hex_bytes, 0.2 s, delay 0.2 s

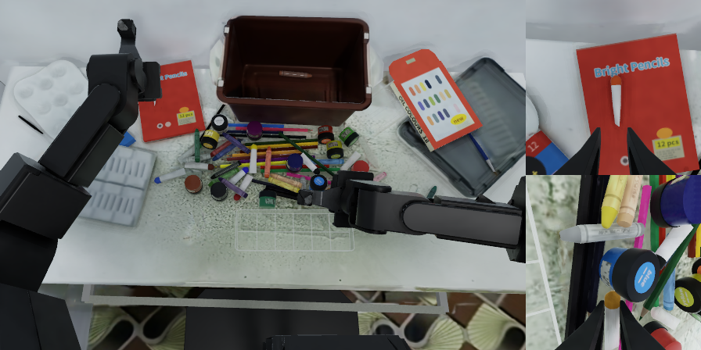R 152 714 214, -18 89 42, 8 -41 91, 13. L -235 655 418, -3 91 42, 100 0 6, 22. Camera 731, 1 94 33, 100 -1 0

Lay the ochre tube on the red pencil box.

800800800800800800F00800800800800800800C30
